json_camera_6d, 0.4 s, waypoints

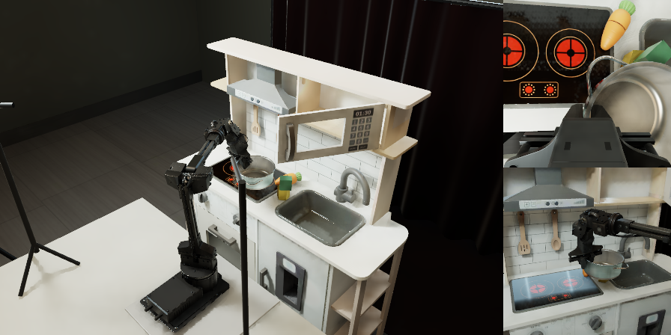R -25 -12 1326, 34 69 64, 70 27 -66, 8. Camera 870, -1 -85 -53
{"arm": {"position": [-0.025, -0.012, 1.326], "rotation": [0.633, -0.668, 0.392, 0.697, 0.272, -0.663], "gripper": 0.008}}

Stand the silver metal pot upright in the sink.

{"arm": {"position": [0.005, -0.005, 1.281], "rotation": [0.617, -0.678, 0.400, 0.713, 0.267, -0.648], "gripper": 0.000}}
